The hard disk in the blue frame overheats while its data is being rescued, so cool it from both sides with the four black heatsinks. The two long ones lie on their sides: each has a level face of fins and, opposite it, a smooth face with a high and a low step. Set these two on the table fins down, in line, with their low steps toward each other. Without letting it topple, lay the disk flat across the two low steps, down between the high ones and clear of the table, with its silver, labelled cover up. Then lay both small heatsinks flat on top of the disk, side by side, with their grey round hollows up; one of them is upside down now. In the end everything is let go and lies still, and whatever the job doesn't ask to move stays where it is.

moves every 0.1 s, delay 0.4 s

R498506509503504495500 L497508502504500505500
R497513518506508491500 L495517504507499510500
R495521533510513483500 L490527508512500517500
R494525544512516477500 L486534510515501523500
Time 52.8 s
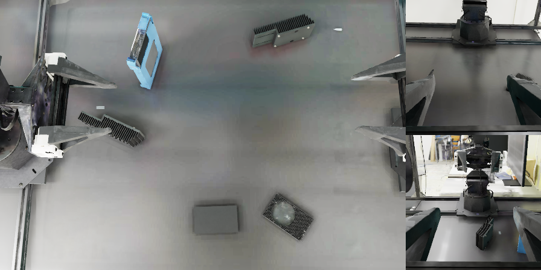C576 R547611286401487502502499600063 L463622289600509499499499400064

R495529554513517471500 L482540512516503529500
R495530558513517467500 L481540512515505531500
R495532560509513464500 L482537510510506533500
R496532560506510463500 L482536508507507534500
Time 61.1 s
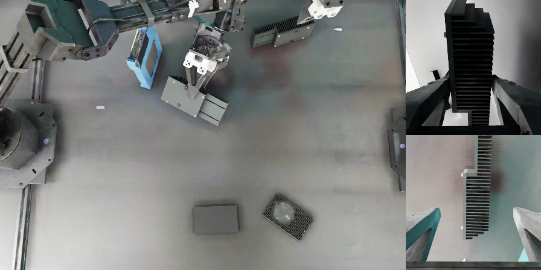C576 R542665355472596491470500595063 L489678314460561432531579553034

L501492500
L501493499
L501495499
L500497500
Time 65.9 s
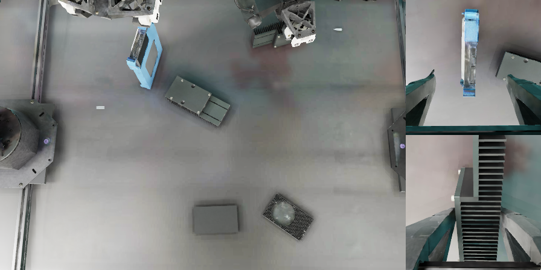C576 R542687355501600499473502596034 L463638337508597525597498477062

R497484502502499502490 L503510504500502503500
R498476496499502504490 L503511504500501503500
R499469489497506506490 L502508503
R495465474492511510490 L501505501
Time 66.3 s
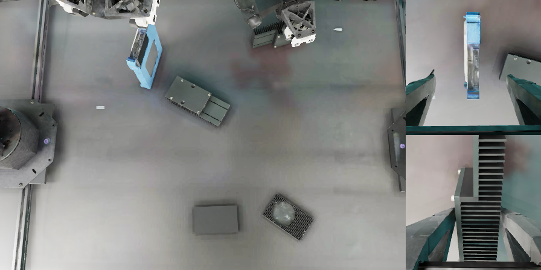C576 R542687355501600499473502596034 L462638338509596527597498475062

R492465460487515513490 L500503501
R489470444481517515490
R487475433477519515490
R485483426473519512490
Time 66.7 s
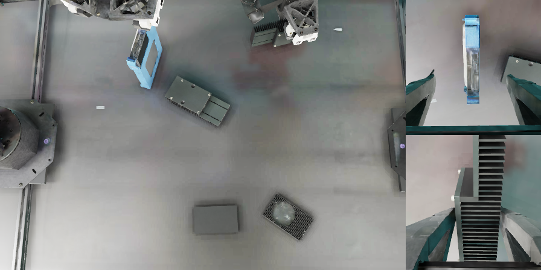C576 R541680351496600495477504597034 L463640338507596527597500474062

R484490422470517510490
R484498422468516505490
R485504423467516501490
R487509431468515497490
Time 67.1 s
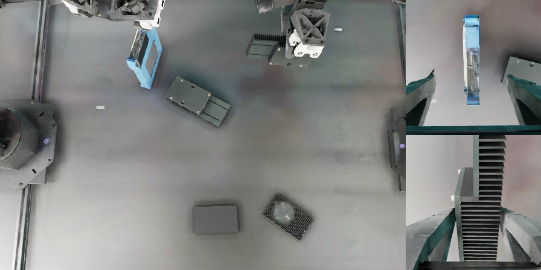C576 R537670329474592472500529596034 L463641338507596527596500474062

R489513437468514495490
R493515452474512493490
R495515464479510493490
R498511480488506495490
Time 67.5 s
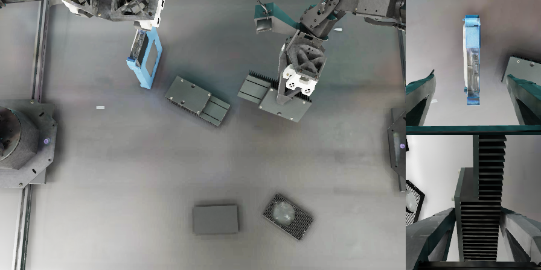C576 R532670303463575446516563576034 L463641338507596527596500474062

R500507490493502497490
R501504496497500499490
R502504496
R502504497
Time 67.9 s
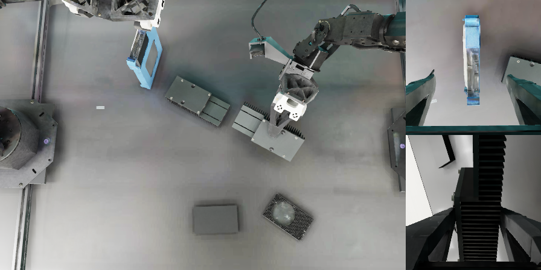C576 R529674290459563434530578555034 L463641338507596527596501474062

R502503497
R502503498
R501502499
hold
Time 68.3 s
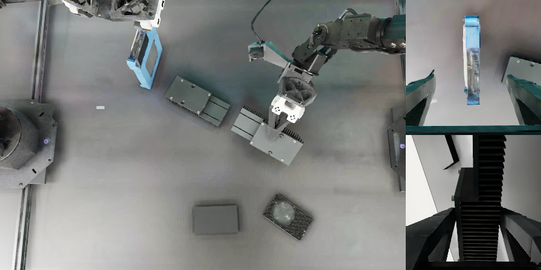C576 R529674289459562433530579554034 L463641338507596527596501474062

hold
hold
hold
R500506499 L500505500495499501485
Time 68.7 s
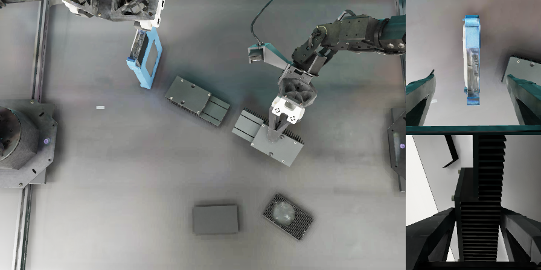C576 R529675289460561432530579553034 L463641338507596527596501474062

R499511497 L501511501491499502485
R497518498 L501521501486498503492
R497522497500499499490 L501525501483498503500
R498522496 L500530499484498503500
R498521497 L499532497487498502500
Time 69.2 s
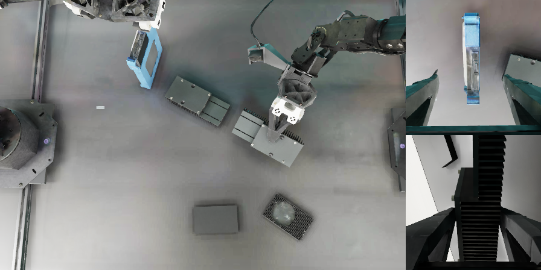C576 R529676289460561432530579553034 L463643338505597523596501473053

R499515498 L500529497492499501500
R499510500 L499526498496500501500
R497499503503500501514 L500518498
R495492506505499502507 L500512499
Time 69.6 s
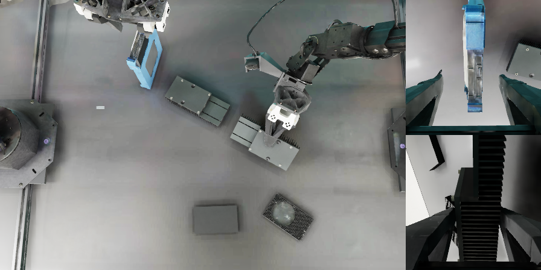C576 R528684288461561431530579553034 L462654338500600504597501475048

R497491508506499502508 L499507499499500499460
R497491509506500501500 L500503499499499499460
R498493510505501500500 L500501499499499500466
R497494511506501500500 L499500500499499500480
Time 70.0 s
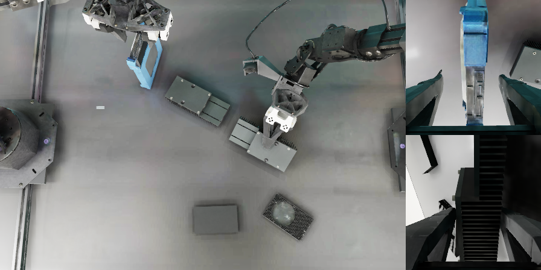C576 R528686288461562432531579554042 L462662337499600501597501475048

R499494511505500501506 L500499500500500500479
R499495513505500501506 L501497500500499499479
R500493516505501501500 L501488501501499498490
R502491518504501501500 L502479501502500496490
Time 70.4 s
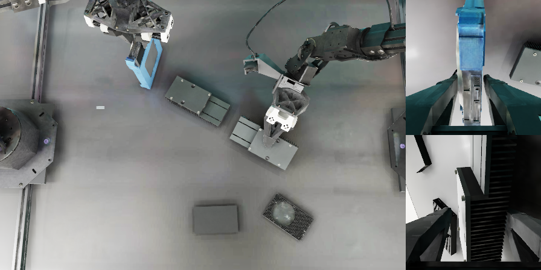C576 R529686289463565434532576557042 L462662337499600500597501475021

R503483517505501500500 L504471500504502496490
R504476516507500498500 L507462499506505496490
R504467503511499494516 L510460497511510497490
R504462490515497491516 L511461494515515498490
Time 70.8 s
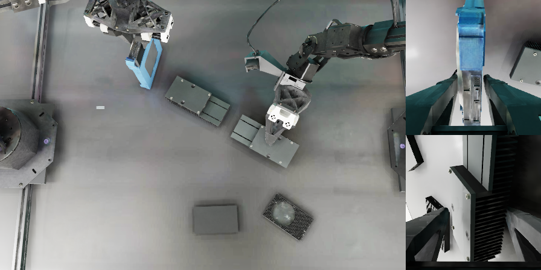C576 R531686292464567436532574559048 L462662337499600500597501475021

R504461473520496489509 L514464491519521498490
R503462463524497489500 L515468489521524499490
R502468458525498491500 L518471487522525500490
R501474457525499494500 L520474486522526500490
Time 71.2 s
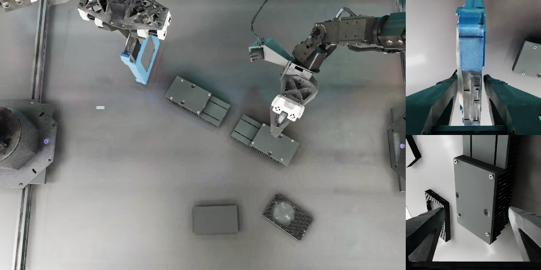C576 R534680294469574441538567564058 L462655337497600506595504469021

R501484457524500497500 L521476484522527501490
R500490457523501499500 L522480482521527502490
R498497457523502502500 L524482480521527502490
R497502457523503504500 L525484478521527503490
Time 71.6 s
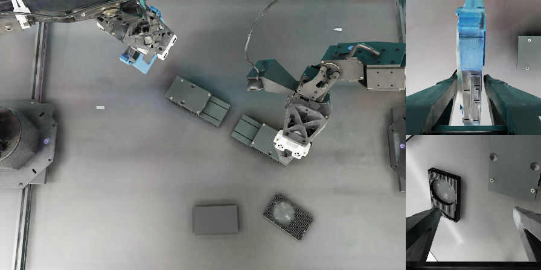C576 R538669277487592464548537580063 L468648332500595531580519443021

R495508460521504508500 L527488477522527504490
R494512462520504509500 L529493475522526505490
R492512471516504510500 L531500473522526506490
R492511476513502510500 L532502472521526506490
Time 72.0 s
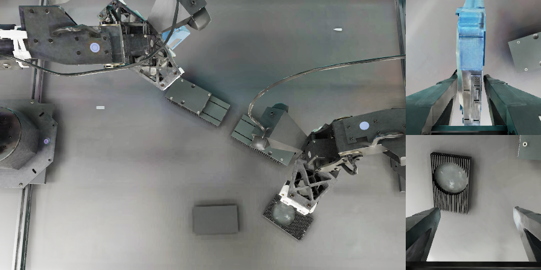C576 R541669261490599491553513584063 L475644324509585551557538427021

R490504487507501508500 L533507470521526507490
R490499493503500505500 L534510470522525508490
R489495498501500504500 L534516469522525509490
R490495499500501504500 L534521468522525509490
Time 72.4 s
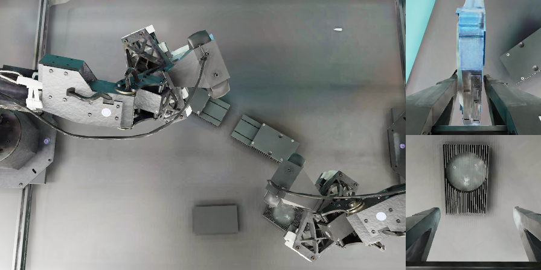C576 R542675250484598512557499582063 L485646315520573566529559425021

R491496499500501504500 L532525470521523509490
R492496499500501504500 L529527472520521509490
R493496499 L523523478516516507490
R496497499 L519517483512513505490
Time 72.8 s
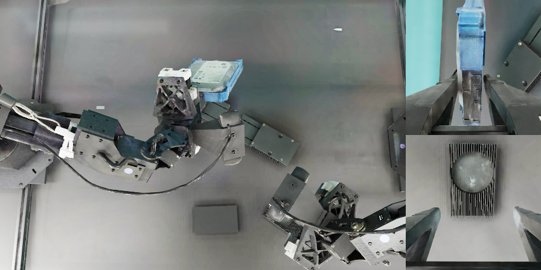C576 R542676249482597515557498582063 L496654304532560573499578437021

R498499499 L514502490508508500490
L511491495504504497490
L508487497502502496490
L507485496501501496490
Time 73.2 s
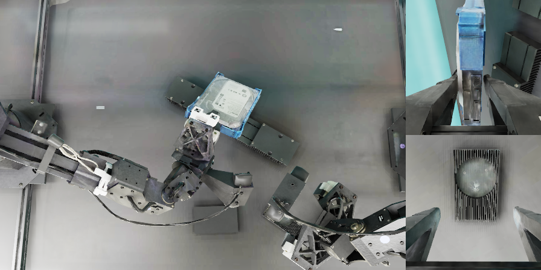C576 R540675249480597515558499582063 L502667297539552576477586454021

L507486496501501496490
L507485496501501495490
L505488497501501496490
L503491498
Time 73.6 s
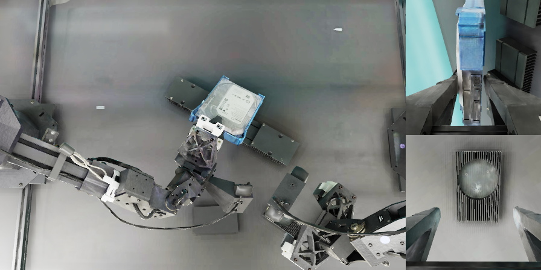C576 R539675248479597515558500582063 L503669296541550577473587458021

L501493499
L501495500
L501495500
L501495500
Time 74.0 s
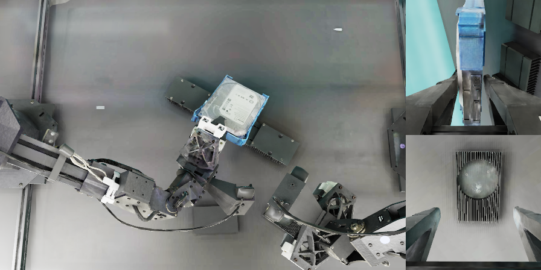C576 R539675248479597515558500582063 L505668295543548577474588460021

L501496499
L500497500
hold
hold
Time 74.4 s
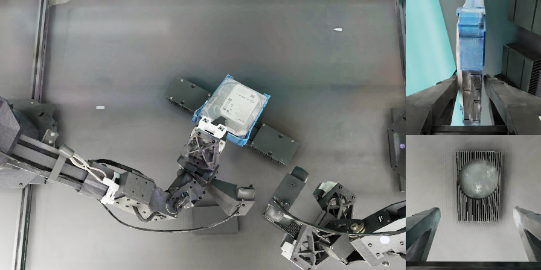C576 R539675248479597515558500582063 L505667295543547577475588460021

hold
hold
hold
L497512500502500502490
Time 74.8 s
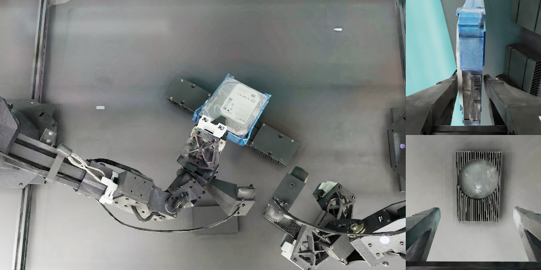C576 R539675248479597515558500582063 L505666295544547577476588459021

L493525501505500503490
L491534501508501501490
L489543500509501502490
L489542500509502502490
L489540500509502502490
L490535501507501503490
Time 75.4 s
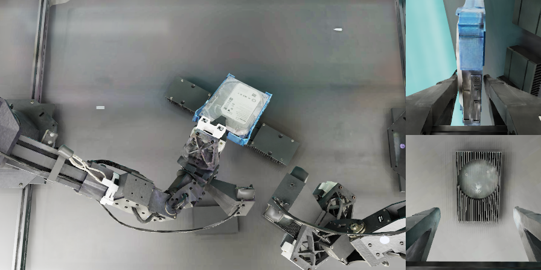C576 R539675248479597515558500582063 L505669295545544578479590462021

L490530503504500504490
L490526503501500505504
L488528502499499507500
L489524502496499507506
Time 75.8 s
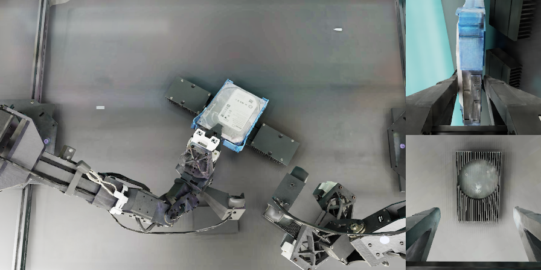C576 R539675248479597515558500582063 L503678293548537580481593468021

L490520502494498506500
L491521502494498507500
L491520501494499507500
R499501502 L492522501493499507514
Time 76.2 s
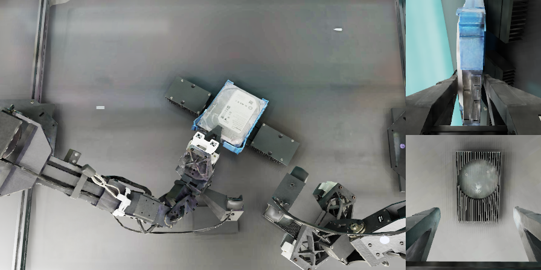C576 R539675248479597515558500582063 L504679293548536580482593469021

R499502503500500499500 L493523500493499507500
R500509502498500495500 L493520502494499507513
R500516503496501491500 L493517505495498507506
R499524503492501488500 L494512505495498506511
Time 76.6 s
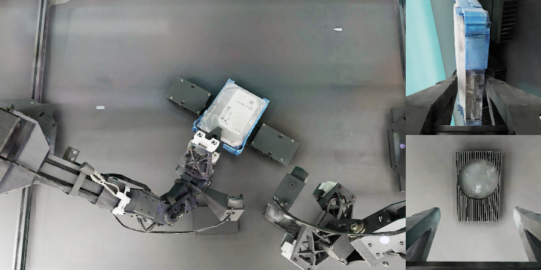C576 R539675248479597515558500582063 L504681293547542577479591464024

R498529503490502487500 L494509504495498505509
R497530502490502489500 L491508498496499505505
R498528501492502491500 L486510494497499506500
R501524501495502494500 L483506490497498506500
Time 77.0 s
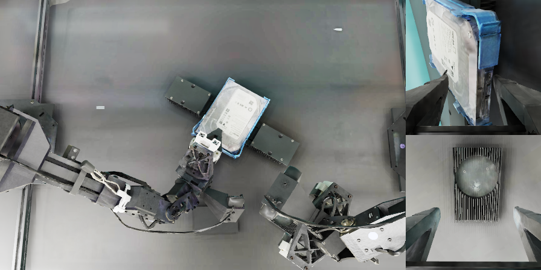C576 R540679248486598512557498582063 L503685292546549574475587458041

R503522502498501496500 L480501485496498506500
R504517503 L475491485491497505500
R505515505 L473477484486496504500
R505512506 L469464489478494501516
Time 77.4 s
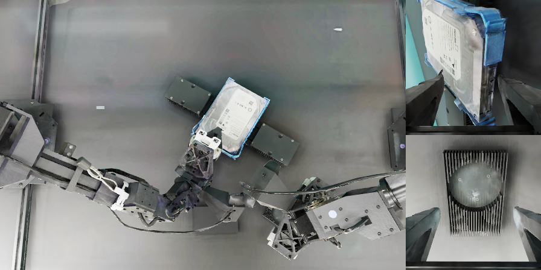C576 R540690249500600501558499581063 L502684290543554572473584454047

R505508505 L458467497474492504516
R504504504500501499460 L453469501471493503509
R503501503500500500460 L451470504469493502500
R500492501499500501460 L450474503468495500500
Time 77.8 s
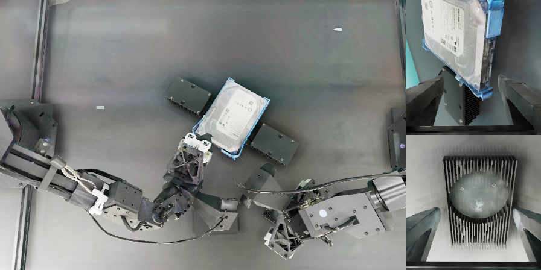C576 R539693248501600500558499581063 L496676286540562567473578444051

R497483500498500503460 L450476501469495497500
R493474505498500503460 L450480499469496495500
R489467510498500504490 L451483499470497493500
R479462522499499504490 L456489499472497492500
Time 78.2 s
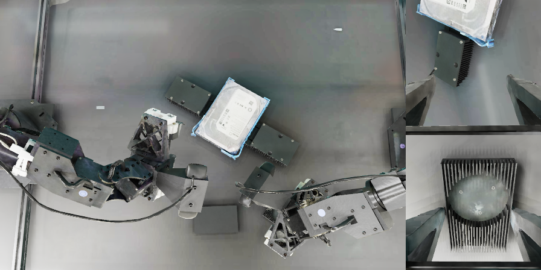C576 R539694249501600500559499581055 L482659285538581544479555419062

R473459531499499504490 L461494498474496491500
R464464545500499503490 L471501496479497493500
R459470554 L479505495483497494500
R456476560500499501490 L490511495489498499500
